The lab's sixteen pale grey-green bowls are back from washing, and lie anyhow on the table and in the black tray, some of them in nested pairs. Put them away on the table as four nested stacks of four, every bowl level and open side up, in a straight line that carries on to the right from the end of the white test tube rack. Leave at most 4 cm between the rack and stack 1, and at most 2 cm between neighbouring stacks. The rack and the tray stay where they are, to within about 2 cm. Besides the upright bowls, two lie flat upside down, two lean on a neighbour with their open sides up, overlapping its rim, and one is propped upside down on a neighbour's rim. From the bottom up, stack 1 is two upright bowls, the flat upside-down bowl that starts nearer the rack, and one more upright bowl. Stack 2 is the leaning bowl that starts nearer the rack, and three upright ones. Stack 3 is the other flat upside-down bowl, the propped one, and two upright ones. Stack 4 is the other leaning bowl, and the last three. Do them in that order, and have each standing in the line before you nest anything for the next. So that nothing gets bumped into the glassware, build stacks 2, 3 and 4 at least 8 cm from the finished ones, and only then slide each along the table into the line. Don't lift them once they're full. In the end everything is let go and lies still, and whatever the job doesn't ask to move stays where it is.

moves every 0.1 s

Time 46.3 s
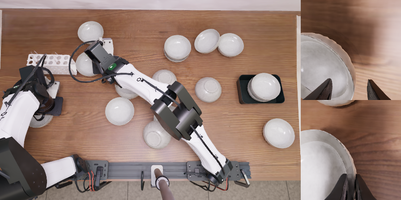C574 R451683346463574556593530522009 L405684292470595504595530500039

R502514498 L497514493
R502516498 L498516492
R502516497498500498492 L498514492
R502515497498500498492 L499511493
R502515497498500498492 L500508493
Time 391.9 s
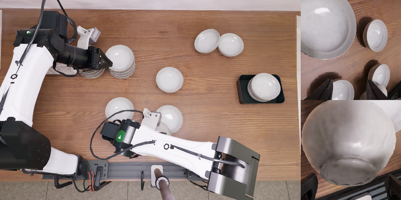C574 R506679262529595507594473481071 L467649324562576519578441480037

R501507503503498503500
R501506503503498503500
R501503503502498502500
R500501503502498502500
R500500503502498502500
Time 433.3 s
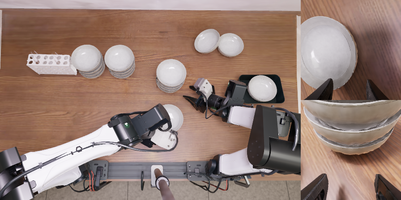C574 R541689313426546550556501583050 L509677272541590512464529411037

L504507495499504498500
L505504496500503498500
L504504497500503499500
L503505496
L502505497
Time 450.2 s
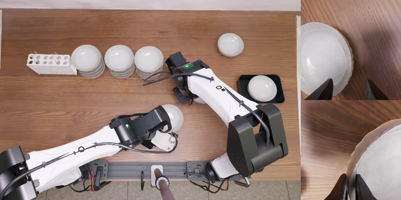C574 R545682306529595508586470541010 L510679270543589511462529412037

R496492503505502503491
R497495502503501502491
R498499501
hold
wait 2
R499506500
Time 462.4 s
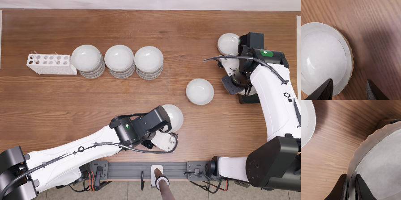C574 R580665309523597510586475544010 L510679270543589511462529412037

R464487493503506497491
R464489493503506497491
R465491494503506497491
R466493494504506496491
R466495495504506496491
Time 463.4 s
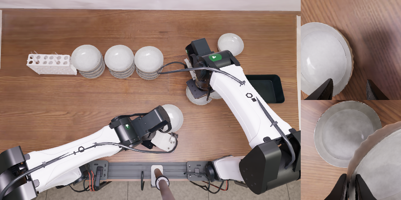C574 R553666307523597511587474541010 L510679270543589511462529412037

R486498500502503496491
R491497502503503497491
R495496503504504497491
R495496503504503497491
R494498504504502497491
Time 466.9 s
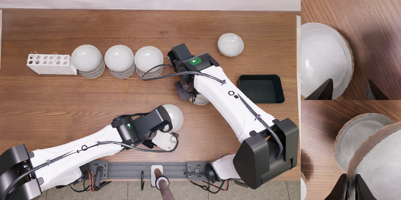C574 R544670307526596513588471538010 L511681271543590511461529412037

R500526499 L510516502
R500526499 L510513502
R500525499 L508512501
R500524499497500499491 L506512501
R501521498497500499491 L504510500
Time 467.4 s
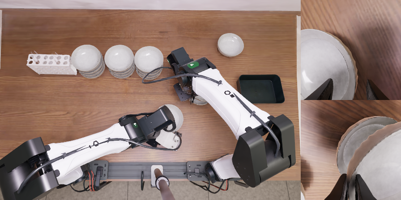C574 R544675308526596514588471538010 L514684272543589511461529413037

R501520498497500499491 L503510500
R501521497497500499491 L502511499
R502522496497500498491 L502513499
R502521495497500498491 L501512499
R502518496497500499491 L500509499
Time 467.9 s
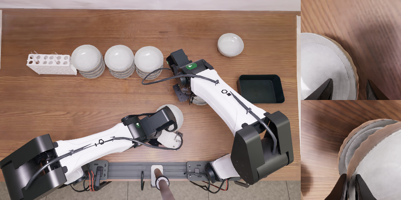C574 R544678308526596514588471538010 L516687272544589511461530413037

R502515496497500499491 L499506499
R502513496497500499491 L499506499
R502514495496500498491 L498506498
R503514495496500498491 L498506498
R503512495497500498491 L498505498
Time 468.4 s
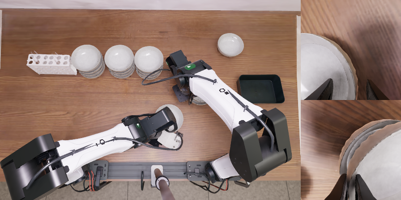C574 R544681307527596512587471539010 L516688272544589511461530413037

R502506497 L498503499
L499501500
hold
hold
hold
hold
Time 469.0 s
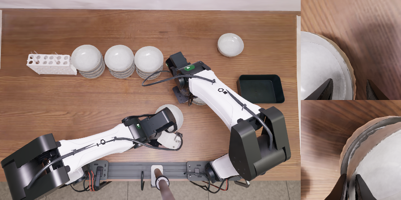C574 R544682307527596512587470539010 L516688272543589511462529412037

R500499500500500500529 L500500500500500500463
R500500500500500500529 L500500500500500500463
R500500500500500500522 L500500500500500500484
L500500500500500500490
L500500500499500500490
L500500500499500500490
R497490499
R494481497
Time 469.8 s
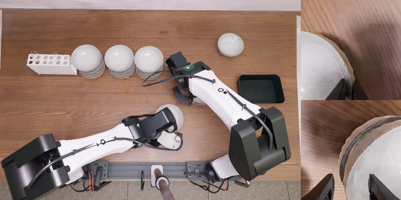C574 R544681307528595512587470539037 L516688272543589511462529412010

R493468497500498501500
R493459497500497501500
R503456503500493501500 L500490499
R512457508500490500500 L500480499
R522466514499487500500 L500466499
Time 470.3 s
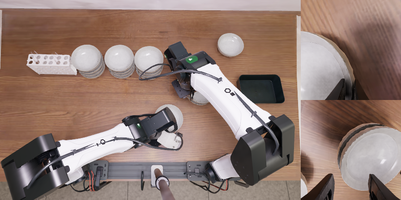C574 R543669310526595515585470544037 L515688271541590510461527412010

R530473518498485499500 L502454500
R532480522498484499500 L505443502502501497490
R530483524499482500500 L506441503502502496490
R528488527499481501500 L508446508501503497490
R527493529499480501500 L511452511501505499490
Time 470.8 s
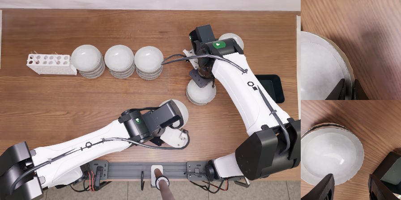C574 R557662319526595517577469556037 L518670273543590510461528412010

R526497532499480501500 L517459518501506499490
R524500534499480502500 L521469523501507500490
R524501535500480502500 L523480525500507501490
R524501535501480503500 L524484526500508501490
R524502535501480503500 L527485527501508499490
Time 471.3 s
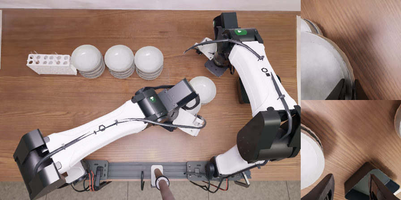C574 R569663329524595519566470569037 L526662282543590507456528414010

R524503535501480503500 L528485528501508498490
R523506536502480503500 L529488529501508498490
R523508535502480502500 L529490529501508498490
R523510534502480502500 L529494529501508498490
R522511535502480503500 L528497527501508499490
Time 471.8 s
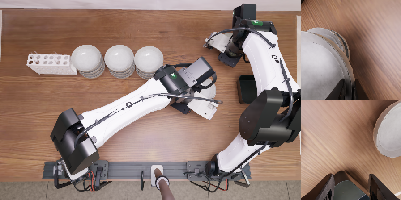C574 R582667341519596522551471581037 L540661295544590504450528418010

R514507526502484503500 L519496518501507499490
R511508523502486503500 L514500514501506498490
R509509520502487503500 L510503510501506498490
R509509522503487503500 L513503513501505498490
R507508518503490503500 L512501512501504498490
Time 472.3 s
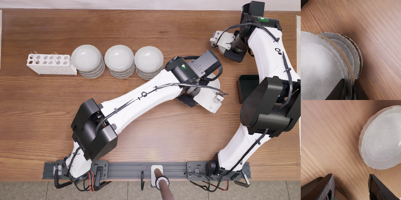C574 R587672348515596524540472587037 L545666301543590501445527421010

R506508514502491503500 L508496508501503497490
R503507513503492503500 L503491504501503497490
R502508513503493503500 L503489503502502497490
R503508511503493503500 L503489503502502497490
R503509510502494503500 L503489503502501497490
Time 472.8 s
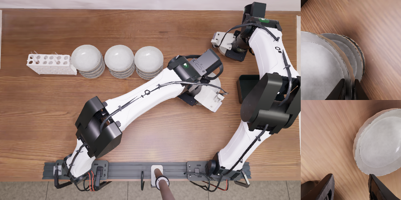C574 R589674351514596526534471590037 L546667301543590500444527421010

R503510509502494504500 L503489503502501497490
R502511509501495504500 L502491502501501497490
R501509508501495504500 L501493502
R500505507502496503500 L501494501
R500501507503497503500 L501494500
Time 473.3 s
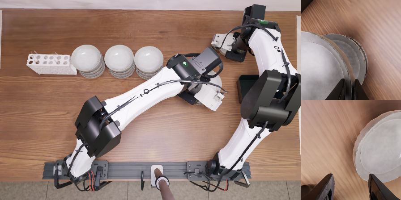C574 R590678352512596525531472591037 L546665302544590500444528422010

R500499506503498503500 L501495500
R499500505502498503500 L501496500
R499500504502498504500 L501496500
R500500504501498503500 L501496500
R500500503 L501496500
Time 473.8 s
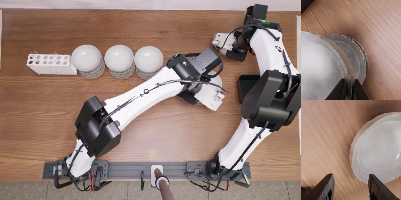C574 R590678353510596527530471591037 L547665302544590500444528422010

R499500502 L501496500
L501496500
L501496500
L501497500
L500498500
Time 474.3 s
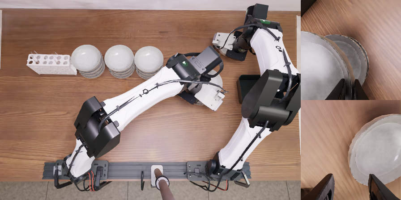C574 R590678354509596528529471591037 L547664302545589501444529422010

hold
hold
hold
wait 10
R502508503 L500511499
R503514506 L500519498
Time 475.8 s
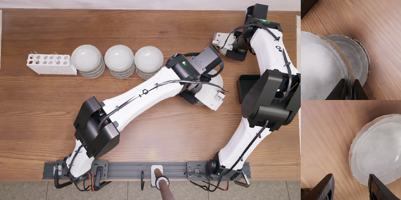C574 R590678353509596527529471591037 L547664302546589501444530422010

R503517507 L500522498
R503517508 L501521499
R503512508 L503515501
R503509508503500499500 L503514501
R503510507 L502513501
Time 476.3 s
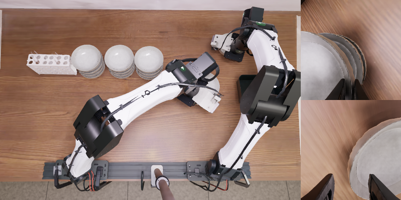C574 R590683355509596526529472591037 L546671302545589501444529422010

R503510505 L501511500
R502511503 L501511501
R502512502 L500512500
R502512502 L500514500
R502511501 L500513500
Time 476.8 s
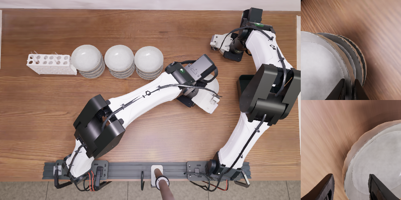C574 R591686357509596528529471591037 L547674302546589501444530422010

R502509499 L500510500
R502507499 L500508500
R501506498 L499509499
R501506498 L499509499
R501507498 L498509499
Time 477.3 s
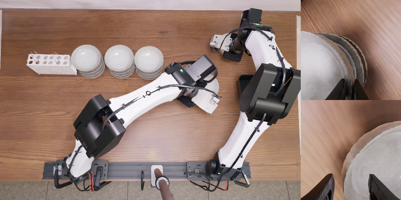C574 R591687358509595528529470591037 L547674302546589502445531423010

R501506498 L499507499
R501505498 L499507499
R501503499 L499506499
R501501499 L499506499
L499506500
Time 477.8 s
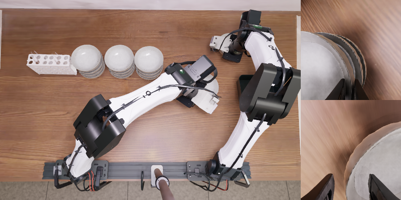C574 R591688357509596528529471591037 L547675302546589502445530422010

L500505500
L500505500
L500503500
hold
hold
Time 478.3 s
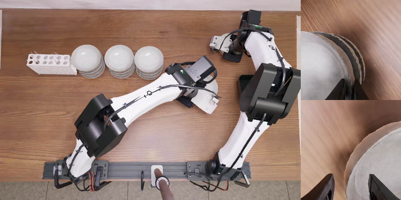C574 R591688357509596528529471591037 L547676302545589501445529422010

hold
R500500499500500500463 L500500500500500501528
R500500499500500500463 L500500500500500500528
R500500500500500500484 L500500500500500500522
R499500499499500501491
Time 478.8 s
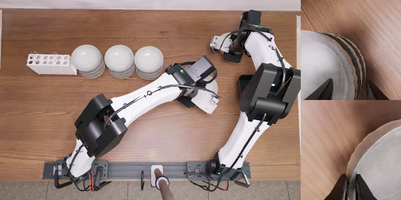C574 R591688357509595528529470591010 L547676302546589501445529422037

R499500499500500501491
R499500499500500501491
R499490499 L495491500
R499480499 L491482499
R498466498 L485470499
R498453498 L481458499
R493447493 L475450499501496498500
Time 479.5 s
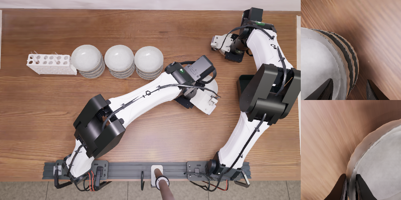C574 R591685355508597523530475592010 L544674301543590499444526421037

R487444487504500500491 L468447500501491497500
R481445479505500499491 L460458498499486497500
R478447474506500499491 L452476495497483498500
R474455472505501499491 L449491495495481499500
R473460473505501500491 L452495498496480499500
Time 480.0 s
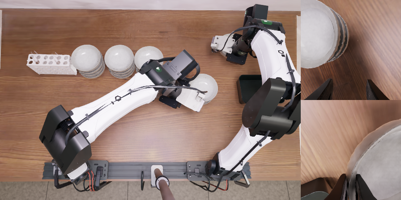C574 R585672345508597523528475593010 L528664299544590504458524412037

R475463473505502500491 L457493501498480497500
R476464472505502499491 L459492502499480496500
R476464471505502499491 L458492502499480495500
R475465471506502499491 L458494502500480495500
R475468470506502499491 L458495502500480496500
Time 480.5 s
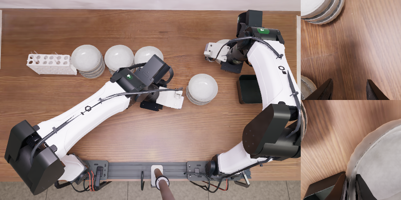C574 R575664332508597523528475593010 L511665297544589510481520404037

R476470469505503500491 L458496501499481496500
R476471469505503500491 L458497502499481496500
R476473469505503500491 L457498501499481496500
R476475467505503500491 L459498499499481497500
R476477467504503500491 L460497498499482497500
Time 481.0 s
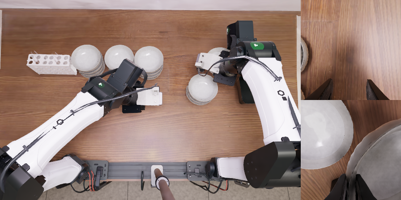C574 R565658319508597524527475593010 L495666297543589517506517402037

R476479466504504500491 L473496499500488497500
R476482467504504500491 L485496500500493498500
R484486476504504500491 L495497499501497498500
R487489479504504500491 L497498498
R489491482505504500491 L497498498
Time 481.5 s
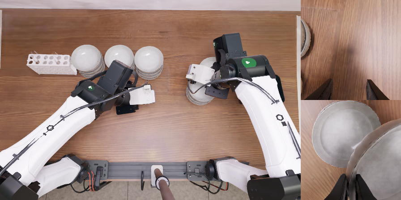C574 R557655307508597523527475593010 L490666297542588520514516402037

R487493481505503500491 L497497499
R490490486505503500491 L497496500
R493493492506504500491 L498497500
R496496496505504500491
R496499496505503500491
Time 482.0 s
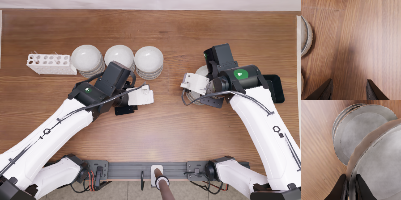C574 R554657301509597521528477593010 L490665297543588522515517403037

R495497499506502501491
R495495501508502501491
R494495502508502501491
R494495503508502501491
R495494504508502501491
